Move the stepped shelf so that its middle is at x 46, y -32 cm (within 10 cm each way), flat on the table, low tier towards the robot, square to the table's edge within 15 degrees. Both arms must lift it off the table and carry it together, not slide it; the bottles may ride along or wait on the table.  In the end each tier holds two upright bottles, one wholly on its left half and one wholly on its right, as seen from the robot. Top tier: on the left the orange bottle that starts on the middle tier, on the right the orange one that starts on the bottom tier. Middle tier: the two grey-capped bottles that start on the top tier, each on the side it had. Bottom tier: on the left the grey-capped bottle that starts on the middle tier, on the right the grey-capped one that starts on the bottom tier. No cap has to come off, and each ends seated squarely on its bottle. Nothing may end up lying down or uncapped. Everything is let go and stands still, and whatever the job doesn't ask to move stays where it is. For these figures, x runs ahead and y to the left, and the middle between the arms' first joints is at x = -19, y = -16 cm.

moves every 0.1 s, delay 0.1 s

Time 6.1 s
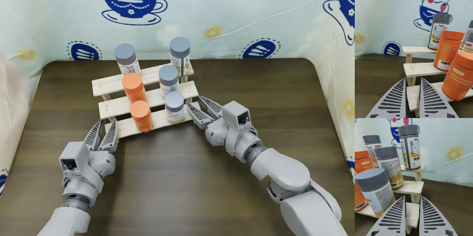C564 R513653339446535577584513553035e573594194 L450653322503536593599490501034e450586164

R494505515 L498505515
R494506513 L498505515
R495506511 L498505513
R496505510 L498504511
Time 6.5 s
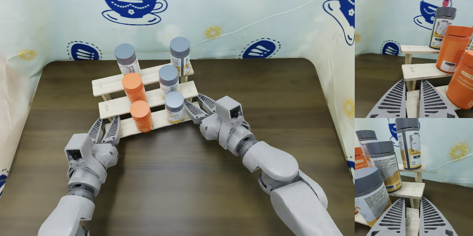C564 R509656345446535577584513553035e570593200 L451655328502536593599490501034e450589170

R498503507501500499494 L498502506500499500494
R500501504501500499494 L498500502500499500494
R502501502500500499488 L498500500500500500488
R502501501500500500488 L499501500500500500488
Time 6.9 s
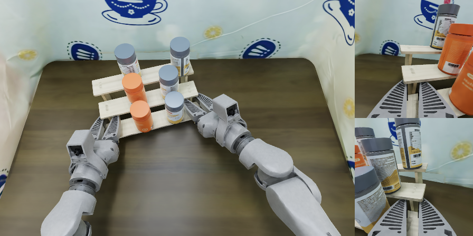C564 R508657347446535577584513553027e569593203 L450656330502536593599490502025e450589172

R502502501500500500488 L499501500500500500488
R501502500500500500489 L499500500500500500490
R501502500499500500494 L500500500500500500494
R501502499499500500494 L500500500500500500494
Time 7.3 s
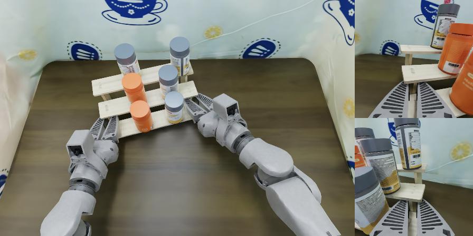C564 R508656347446534577584512553020e569593203 L450656330502536593599490502019e450589172

R501498499499500500494 L500496500500500500494
R501493500500500500504 L500492500500500500504
R501486500 L499485500
R500482499 L499481500
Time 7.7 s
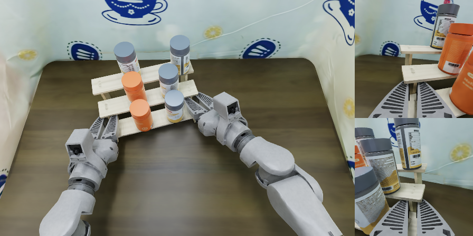C564 R508655347446535577584512553020e569593202 L450654330502536593600490502019e450589172

R500480499 L499479499
R500480499 L499479499
R501488499 L500488499
R501496499 L500495500
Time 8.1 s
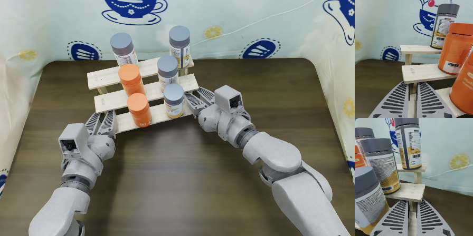C564 R508647347446534577584512553020e570593200 L450647330502536593600490501019e449588169

hold
hold
hold
R507495501500501500500 L506495503
R514491503500502500500 L513491507500502500500
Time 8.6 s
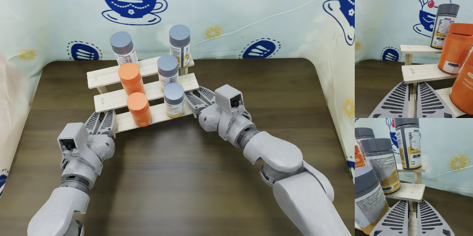C564 R509646347446535577584512553020e570593200 L451646330502536593600490501019e449588169

R525487504500504500500 L523487511500504500500
R531485505500505500500 L528484515500505501500
R521490503500503500500 L519489510500503501500
R521494503500503500500 L519493511500503500500
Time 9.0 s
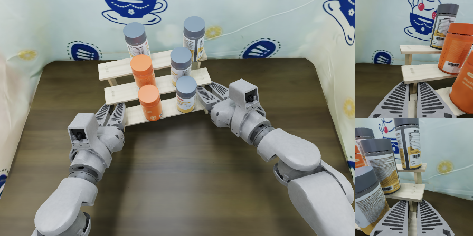C564 R518642349450535579586512549020e572594198 L459642334507536593599490497019e450589172

R529496504500504501500 L527495514500504500500
R528495504500504501500 L526494515501504500500
R528498504500504500500 L526497514500504500500
R531499504500505500500 L529499516500505501500
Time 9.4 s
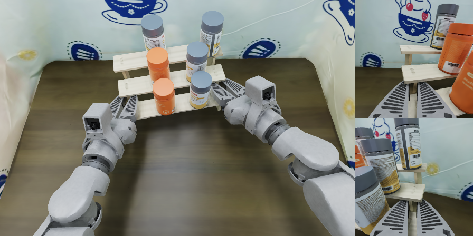C564 R528640351454535582589512545020e574594196 L469640339512536593599490492019e450590177

R531500504500505500500 L529499516500505501500
R530500504500505501500 L529499516500505500500
R533500505500505501500 L531499517500505500500
R531499505500505500500 L530499517501504500500
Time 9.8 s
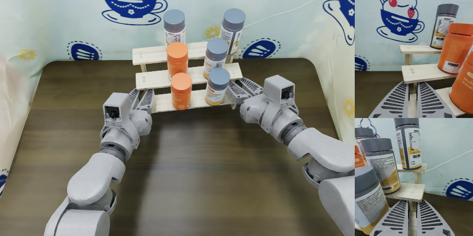C564 R541641352460535585591512539020e576594196 L481640345518536591598490485019e451592184

R531498505500505500500 L530498517501504500500
R532498505500505500500 L532498518501505500500
R531498505500505501500 L530498517500505501500
R530499505500505501500 L530498517500505501500
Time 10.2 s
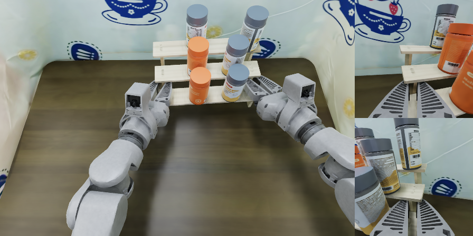C564 R554640354466535587594512532020e578595196 L494640351524536590597490478019e453593192

R532499505501505500500 L532499517500505500500
R529500505500504500500 L529500515500504500500
R529501506501504500500 L529501516501504500500
R531502506501505501500 L531502517501505500500
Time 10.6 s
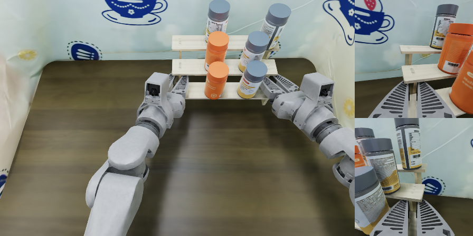C564 R567641356471535589596512526020e580595196 L506641357530536588596490472019e456593200

R520499505501503501500 L521499513501503500500
R514507505501502500500 L515507511501502500500
R513516505501502500500 L513517510501502500500
R510514504 L511514508
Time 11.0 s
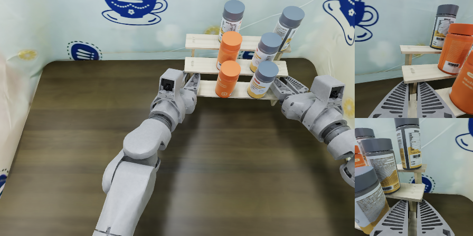C564 R574644357475535590597512522020e581595197 L514643360533536587594489469019e458593207

R504511504 L505511506
R501511504 L501512504
R500512503 L500512502
R499508503 L499509503
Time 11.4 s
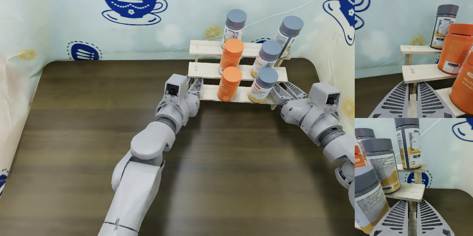C564 R577652357476536590597512521020e581594200 L517651362534536587594489467019e459592211

R499503503 L500504503
R499502503 L500502503
R499502503 L499502503
R499503503 L499503502
